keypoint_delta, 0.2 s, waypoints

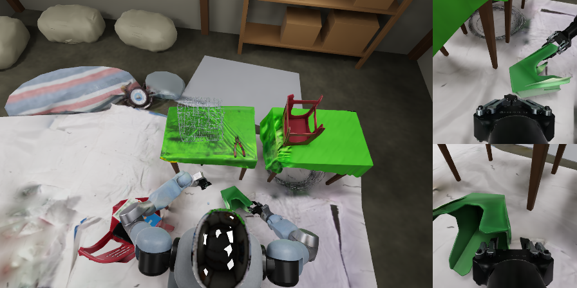R 268 1627 361, -40 73 55, 85 7 53, 49. L -15 1472 458, 55 82 16, 26 1 -97, 0. Camera 1773, 1 88 47, 100 -1 0

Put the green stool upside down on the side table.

R498504506496500497504500503 L501500500498500500499499500
